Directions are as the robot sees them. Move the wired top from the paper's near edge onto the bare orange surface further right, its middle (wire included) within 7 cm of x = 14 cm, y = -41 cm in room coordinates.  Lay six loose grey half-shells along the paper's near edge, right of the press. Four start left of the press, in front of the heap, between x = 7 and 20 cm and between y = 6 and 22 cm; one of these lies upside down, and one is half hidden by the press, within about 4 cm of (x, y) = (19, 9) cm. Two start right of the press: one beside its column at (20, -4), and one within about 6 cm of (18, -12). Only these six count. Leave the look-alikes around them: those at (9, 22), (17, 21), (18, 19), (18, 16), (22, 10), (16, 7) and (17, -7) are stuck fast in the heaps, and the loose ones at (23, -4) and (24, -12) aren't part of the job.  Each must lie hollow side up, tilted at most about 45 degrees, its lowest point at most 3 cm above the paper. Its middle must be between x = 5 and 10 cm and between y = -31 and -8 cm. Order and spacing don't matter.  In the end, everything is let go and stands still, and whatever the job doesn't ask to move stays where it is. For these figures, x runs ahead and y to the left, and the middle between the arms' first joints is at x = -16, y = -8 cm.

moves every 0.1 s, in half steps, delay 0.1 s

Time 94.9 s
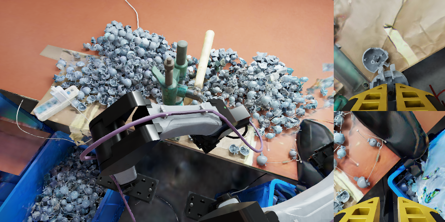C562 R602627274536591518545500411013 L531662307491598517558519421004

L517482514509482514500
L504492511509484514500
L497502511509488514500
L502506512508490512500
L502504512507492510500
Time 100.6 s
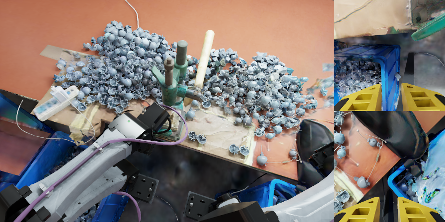C562 R602627274536591518545500411013 L472659306484595527591525466016

L464492572510516499500
L478490582513518494500
L485490593512518492500
L491486604515518489500
L493476618521516487500
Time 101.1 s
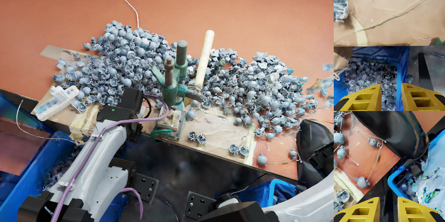C562 R602627274536591518545500411013 L462662316482595524591526468016

L494466628527516485500
L491462631529514487500
L491464626527512487500
L492468614526510488500
L494470600524510488500
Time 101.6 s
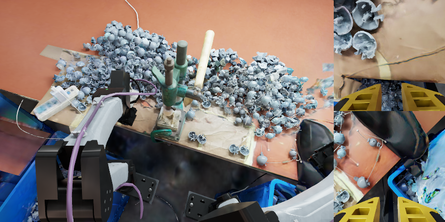C562 R602627274536591518545500411013 L457663333486595527592523468016

L496470587522510491500
L499468571520510491500
L503476562521508493500
L502482554519508494500
L503486549517508495500
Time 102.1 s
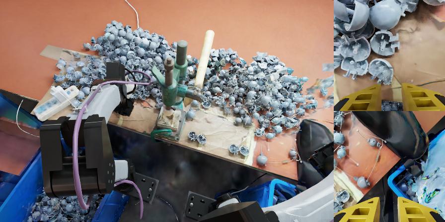C562 R602627274536591518545500411013 L456663341487595529592522468016

L504486545517508495500
L503486543517506495500
L505488542517506495500
L504494539515506493500
L503492535515506493500
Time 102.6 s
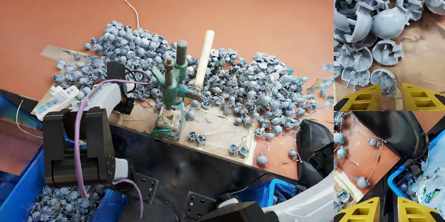C562 R602627274536591518545500411013 L455666344488594531592523468016

L503488530515506493500
L506486527513506494500
L508486525513508494500
L507486521511508494500
L507486521511508494500
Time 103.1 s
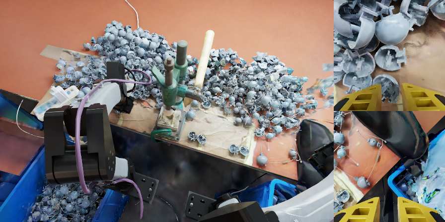C562 R602627274536591518545500411013 L455666345488594532592523468016

L507486521511506494500
L507486521511506494500
L507486521511506494500
L507486521511506494500
L507486521511506494500
L507486521511506494500
L506486519509506495500
L504488513507504496500
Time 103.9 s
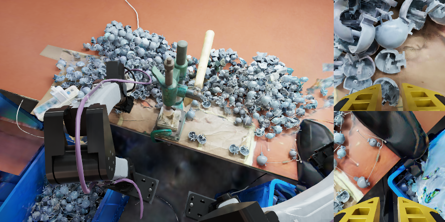C562 R602627274536591518545500411013 L455666346490593534592522467016

L503490510506502498500
L501490510
L500490508
L500490508
L500490506
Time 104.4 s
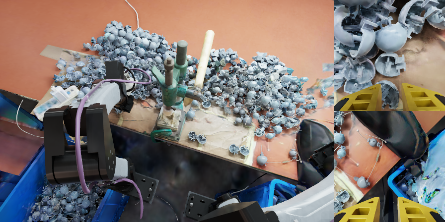C562 R602627274536591518545500411013 L456665347491593535592522467016

L500490506
L500490506
L500490506
L500490506
L500490506
L500490506
L500492506
L500492506
L500492506
L500492506
L499492504
L499492504
L499492504
L499492504
L499492504
L499492504
L501494504
L501496504
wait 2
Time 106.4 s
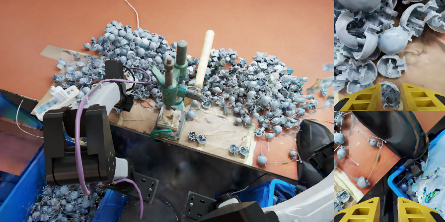C562 R602627274536591518545500411013 L456664348491593536592522467016

L501506504
L500512506
L499518509
L499526509
L499528503
L500534500494500500500
L499536498493500498500
